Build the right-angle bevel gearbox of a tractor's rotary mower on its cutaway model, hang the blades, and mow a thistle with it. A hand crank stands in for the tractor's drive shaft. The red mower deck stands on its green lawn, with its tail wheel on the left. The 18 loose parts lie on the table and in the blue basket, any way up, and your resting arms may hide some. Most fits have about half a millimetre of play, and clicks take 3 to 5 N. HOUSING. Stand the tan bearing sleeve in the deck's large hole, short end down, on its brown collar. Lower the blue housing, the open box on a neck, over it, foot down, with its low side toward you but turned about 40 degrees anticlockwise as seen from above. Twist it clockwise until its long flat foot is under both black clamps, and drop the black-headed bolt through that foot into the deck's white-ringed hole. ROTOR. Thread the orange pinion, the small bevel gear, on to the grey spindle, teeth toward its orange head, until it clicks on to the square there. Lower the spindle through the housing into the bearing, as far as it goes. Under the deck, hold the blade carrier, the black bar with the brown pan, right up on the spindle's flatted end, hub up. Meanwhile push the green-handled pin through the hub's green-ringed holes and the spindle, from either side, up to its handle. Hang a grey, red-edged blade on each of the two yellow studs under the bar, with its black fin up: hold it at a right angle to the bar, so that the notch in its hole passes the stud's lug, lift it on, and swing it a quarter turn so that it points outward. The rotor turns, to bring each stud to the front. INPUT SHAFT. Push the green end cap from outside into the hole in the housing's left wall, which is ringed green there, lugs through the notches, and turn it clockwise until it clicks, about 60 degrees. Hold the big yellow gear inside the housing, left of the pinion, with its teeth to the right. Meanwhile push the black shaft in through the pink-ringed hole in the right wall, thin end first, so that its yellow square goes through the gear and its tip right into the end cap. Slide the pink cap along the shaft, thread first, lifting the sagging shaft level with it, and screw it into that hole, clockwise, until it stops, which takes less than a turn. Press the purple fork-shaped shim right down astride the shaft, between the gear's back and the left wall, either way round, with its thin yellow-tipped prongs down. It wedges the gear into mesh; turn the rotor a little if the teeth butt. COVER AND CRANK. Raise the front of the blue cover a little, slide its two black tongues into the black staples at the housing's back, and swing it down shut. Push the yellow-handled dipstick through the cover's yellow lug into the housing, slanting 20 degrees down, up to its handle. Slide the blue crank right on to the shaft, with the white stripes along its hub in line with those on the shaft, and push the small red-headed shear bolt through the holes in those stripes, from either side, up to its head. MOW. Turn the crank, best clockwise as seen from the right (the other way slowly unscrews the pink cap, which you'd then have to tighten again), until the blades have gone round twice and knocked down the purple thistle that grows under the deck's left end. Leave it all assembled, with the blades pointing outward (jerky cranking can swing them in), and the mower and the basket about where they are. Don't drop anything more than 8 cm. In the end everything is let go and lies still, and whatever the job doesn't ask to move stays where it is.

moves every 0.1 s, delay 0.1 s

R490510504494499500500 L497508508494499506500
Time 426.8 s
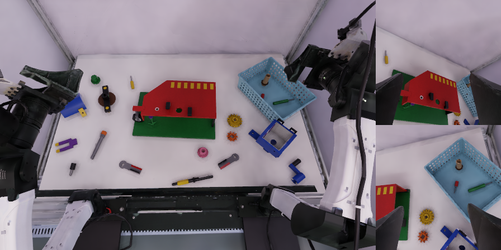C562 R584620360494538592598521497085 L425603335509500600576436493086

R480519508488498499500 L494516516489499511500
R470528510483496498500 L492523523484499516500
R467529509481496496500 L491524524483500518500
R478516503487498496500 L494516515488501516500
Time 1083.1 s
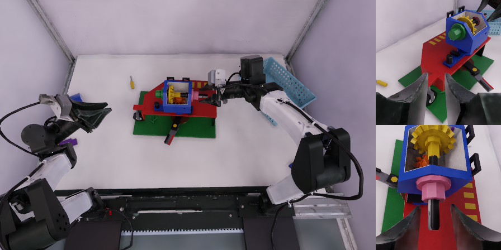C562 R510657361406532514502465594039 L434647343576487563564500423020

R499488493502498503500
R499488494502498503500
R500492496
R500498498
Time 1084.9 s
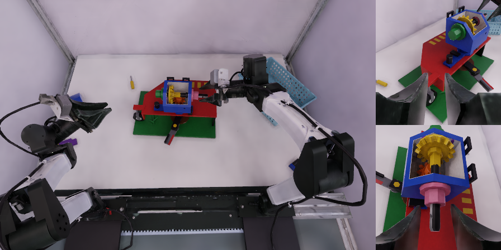C562 R510653359405528512501463593039 L434647343576487563564500423020

R500502501
hold
hold
hold
hold
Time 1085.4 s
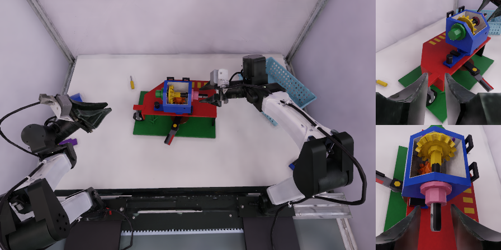C562 R510654359405528512501463593039 L434647343576487563564500423020

hold
R513502498498501500500 L492505511499499504527
R525505496496502500500 L484511522498497509527
R533503498495506503500 L475519530495494512520
R534498499494509507500 L469526532492492514500
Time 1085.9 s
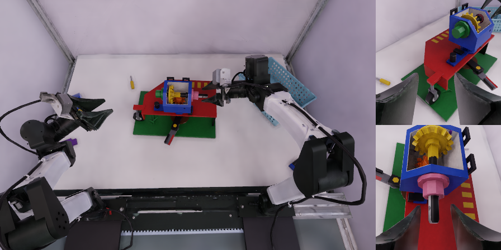C562 R516656361406530516506466594039 L431647347576491565565504424046

R524491497496508509500 L471531526491492513500
R523479498499510513500 L472537521487489513500
R526473501501511515500 L473541518485487514500
R532472499500514517500 L474541512483486516500
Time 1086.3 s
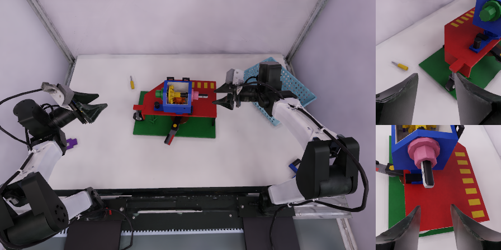C562 R525659362407525527521475595039 L423655355569506572572505431046

R535470498501514518500 L475540507482486517500
R534469492501514519500 L476541499480487518500
R533467487502513519500 L477539493480488518500
R532466481503512519500 L477537488480490519500
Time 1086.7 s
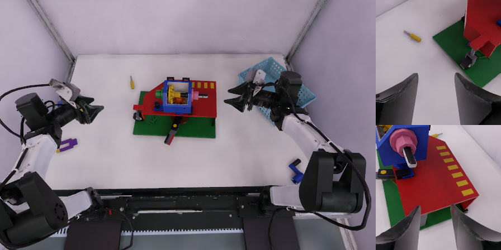C562 R538656361411512544542486589039 L416665356555528578580506441046

R531466476504511519500 L479534484480492519500
R526469471504509518500 L480530480480494520500
R522471469504507516500 L481527477480496520500
R514474470505505513500 L482524473480498521500
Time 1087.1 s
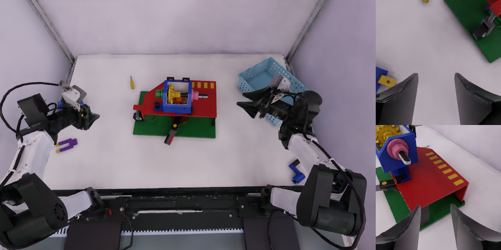C562 R549652354418497556557497582039 L409674351541552575584509447046

R510477472505504510500 L482521471479500521500
R504481480505502506500 L483517467479502521500
R501484488504500503500 L484514466479503521500
R499487495503499501500 L484513464478505520500
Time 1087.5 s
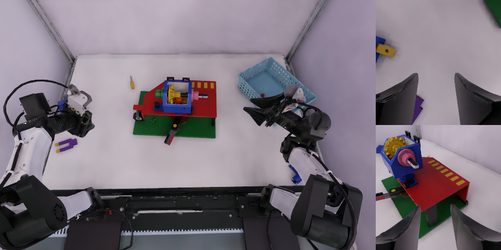C562 R551648348420489559559500581039 L404680343528573563583514446046

R499492498 L485511463478506520500
R500494499 L484507464478508519500
R501494499 L484506465478509519500
R501495500 L483505468477510518500
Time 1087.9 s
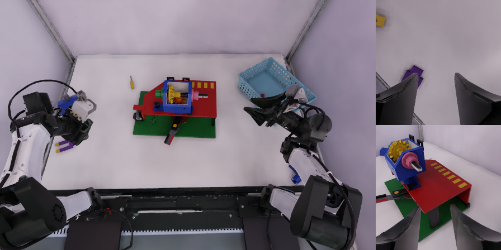C562 R551648347419489558558501581039 L400682334516588545577517439046

R501495500 L483504471477511517500
R500496500 L482503476477512517500
R501497501 L482503481478513517500
R501498501 L481504489479514516500
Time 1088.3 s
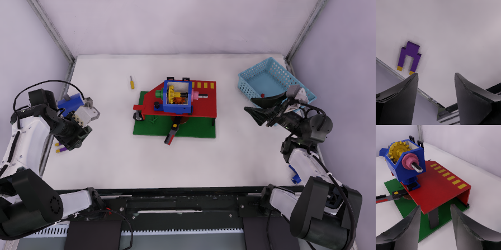C562 R551647347419488558559500581039 L395684327505597524568514428046

R501499501 L480505496479515516500
L480511508480515516500
L481515516481515516500
L486512515486512512500
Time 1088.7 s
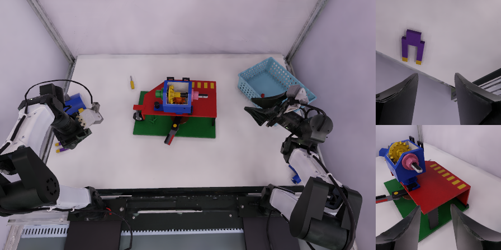C562 R551647347420488558559500581039 L389689329492600504557508418046

L488510515489511510500
L490507516493509509500
L492506518494509508500
L494508517494508507500
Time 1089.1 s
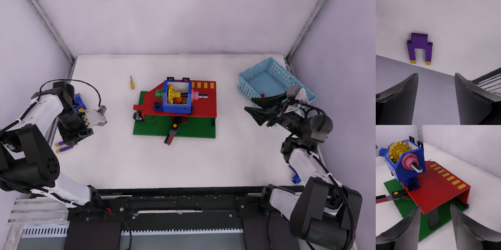C562 R551647347420488558559500581039 L386693333484599494549503413046

L496504511496506505500
L496502510497505504500
L497502509498505503500
L498503511497505503500
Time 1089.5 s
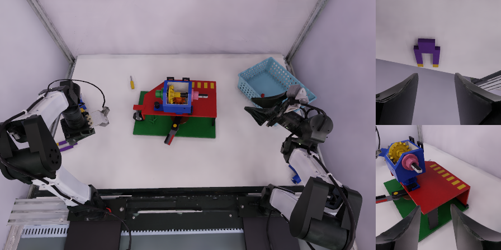C562 R551646347420488558559499581039 L385695335480598491545501411046

L499505510497505503500
L499505510497505503500
L499503509497505503500
L499501507498504502500
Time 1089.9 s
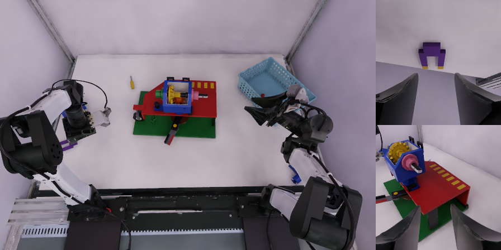C562 R551646347420488558559499581039 L384697337477597489543500410046

L500499506499503501500
L501498504
L501498504
L501498503
L501498503
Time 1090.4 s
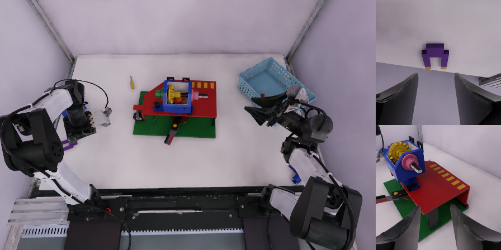C562 R551646347420488558559499581039 L384697338476596489541500409046

hold
hold
L501501497
L501500497
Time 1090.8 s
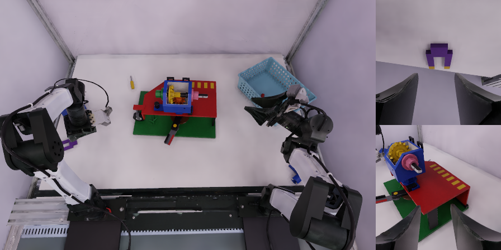C562 R551646347420488558559499581039 L384697339476596490540500408046

L501500497
L501500497
L501500497
hold
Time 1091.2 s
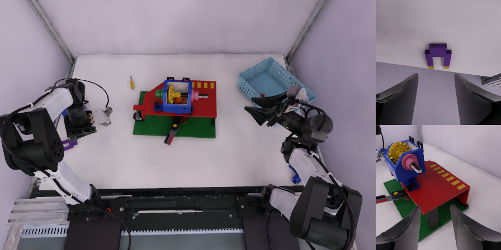C562 R551646347420488558559499581039 L384697339476596489540500408046

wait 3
L497509495499499500500
L495516491498498500500
L494520489498498500500
L494524492
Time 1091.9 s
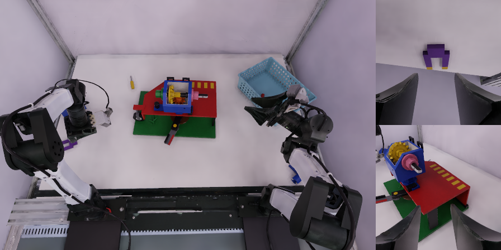C562 R551646347420488558559499581039 L385699337476596487540498408046

L494522498
L493520503502499500500
L492517503
L493516502503500501500
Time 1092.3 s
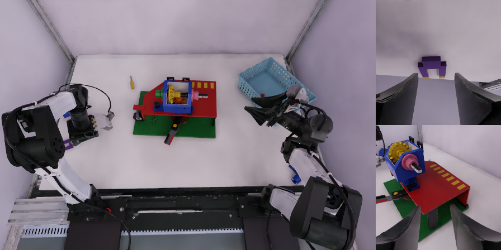C562 R551646347420488558559499581039 L384704337476596486540497408046

L493515501
L494516501
L494515501
L494513501
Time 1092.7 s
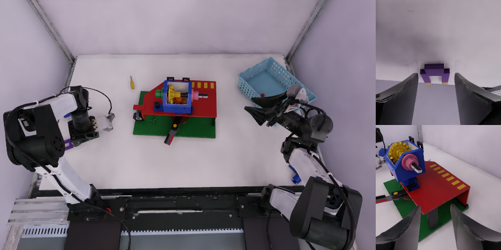C562 R551646347420488558559499581039 L384707338476596488539498408046

L494509499
L495507498
L495506497
L495506497
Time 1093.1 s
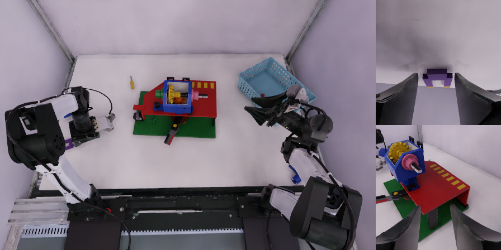C562 R551646347420488558559499581039 L384708338475596488539499408046

L495505497
L495504497
L497503499
L499502500
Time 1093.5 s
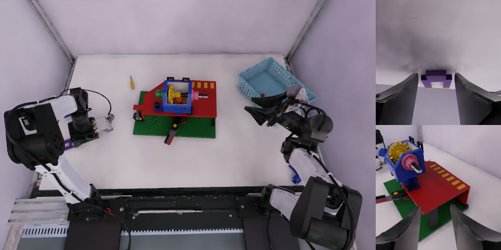C562 R551646347420488558559499581039 L382709338475596488540499408046

hold
hold
hold
hold
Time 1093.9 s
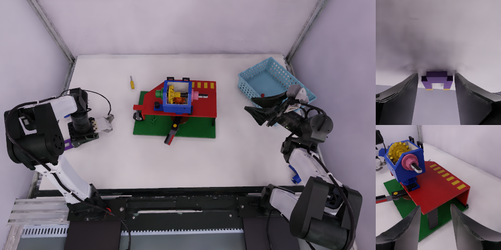C562 R551646347420488558559499581039 L382709338475596489540499408046

L501500499500500500460
L501500499500500500460
L500500499500500500466
L501499500501500499476
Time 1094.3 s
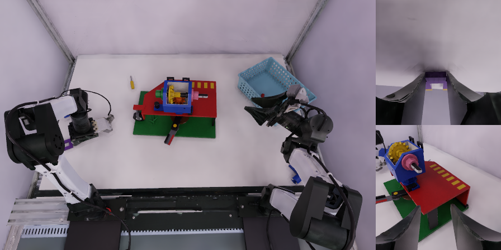C562 R551646347420488558559499581039 L382709337475596488540499408025

L501499500501500499476
L501499501501500499476
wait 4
R488488503503499502500 L501484502
R476476507506499504500 L501468504
R468471506507498506500 L511457506503499495490
R467471504506498508500 L520448511506498491490
R473476502505500508500 L527449512507497487490
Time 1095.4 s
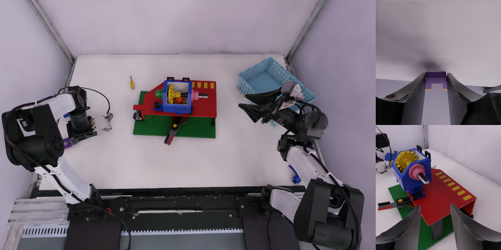C562 R543641348417484553554498584039 L383702339477597490540500408025

R475476500504501509500 L535455508506497482490
R475476498505500509500 L542460507505498478490
R482479498504501508500 L538470504504499481490
R485480498504501507500 L540468504505499480490
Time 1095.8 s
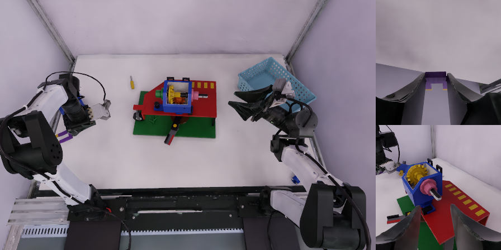C562 R534637347416478550551500586039 L390692342493600497542500409025

R487480498504501507500 L542465504506499478490
R489482497504501506500 L538467505505499481490
R493484498504501505500 L540463509507500480490
R498487499503502504500 L543462509507501479490
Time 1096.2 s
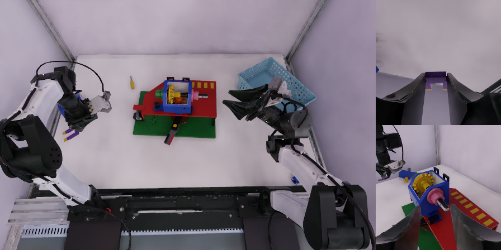C562 R531635346417474549550502587039 L398685344508600502542498409025

R500489499503502503500 L542464509506501480490
R499490499503502502500 L544461510507501480490
R499491498503502502500 L546460511507500480490
R499491498503501502500 L549457512508500479490
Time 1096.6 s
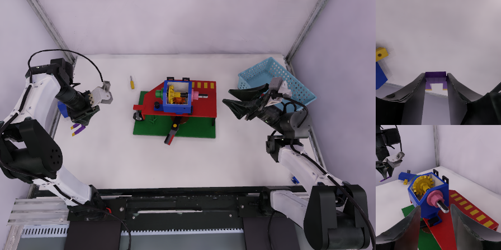C562 R531634346417473550551502586039 L406677347523597507540497408025

R500492499503501501500 L551456514508501478490
R500495500 L552456514508502478490
R500498500 L552456514507502478490
L542466510505501482490
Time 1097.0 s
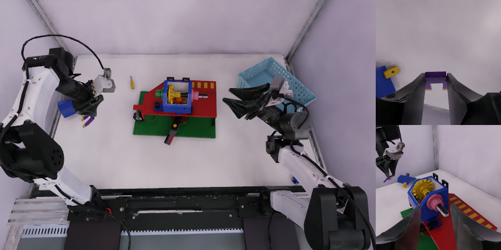C562 R531633346418471550552501586039 L417667353538591515538499407025

L542468510504502482490
L543469510503502481490
L548465514504504480490
L541472512503503483490
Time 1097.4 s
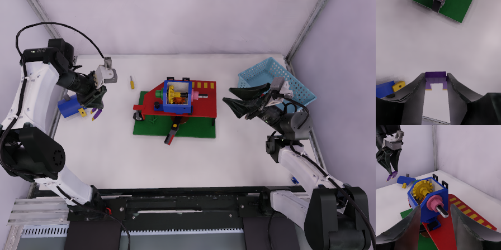C562 R531632346418471550552501585039 L426659356549585520536501407025

L542473511502504483490
L544473510501504482490
L549467514502505480490
L542473511502505483490
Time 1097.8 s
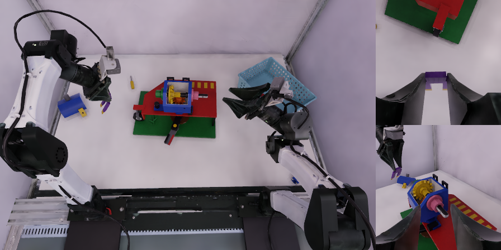C562 R531632346418471550552501585039 L435652360559578521532501405025

L543473509501506482490
L544472507501506482490
L548468509501507481490
L552465508502508480490
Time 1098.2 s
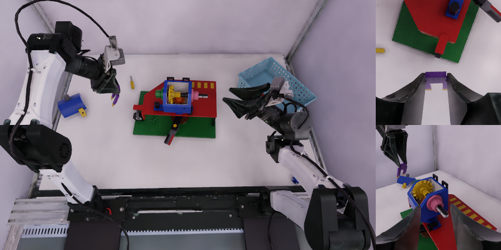C562 R531632346418471550552501585039 L443646363568571520528501404025

L554464507502509479490
L548468504500509481490
L549467503501510481490
L550465501501510480490
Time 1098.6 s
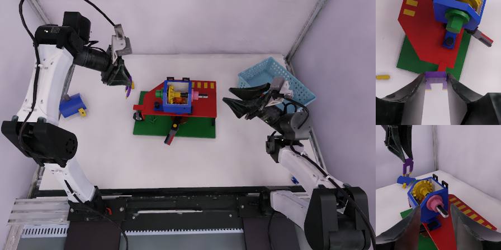C562 R531632346418471550552501585039 L455639366578561518521501402025

L542471497499509483490
L544468495500510482490
L545465496501511481490
L547465494500512481490
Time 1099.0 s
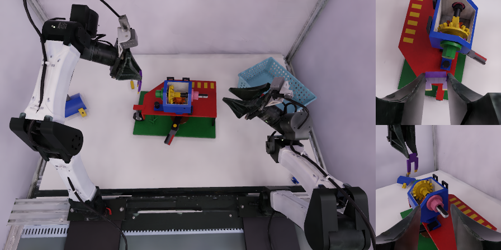C562 R531632346418471550552501585039 L464633366585551513515500401025

L548465493500513481490
L537472493500511484490
L532475492499511485490
L529477491499510486490
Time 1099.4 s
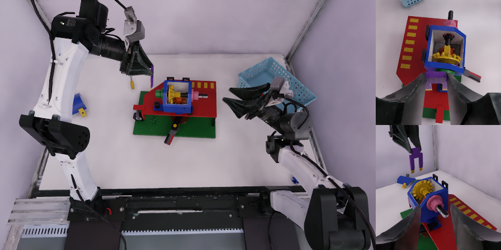C562 R531632346418471550552501585039 L473627365591542506506500400025

L528477492500510486490
L528484489499510487490
L526487490500509488490
L523491492500508489490
